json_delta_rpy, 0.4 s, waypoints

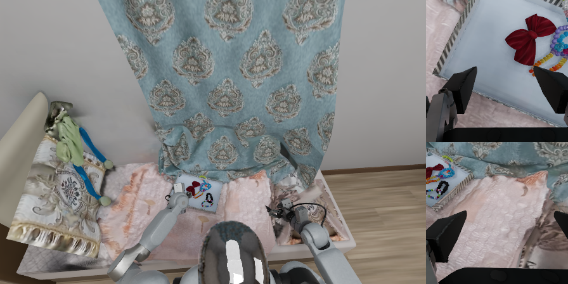R 413 -315 275, 77 25 -58, 30 -95 -2, 98. L 583 188 116, 58 1 -82, 7 -100 4, 68. Camera -69 42 1345, 66 -4 -75, -7 -100 0

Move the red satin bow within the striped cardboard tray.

{"left": {"position": {"x": 56.0, "y": -37.7, "z": -50.9}, "rotation": {"roll": 0.0, "pitch": 5.9, "yaw": 6.0}}}
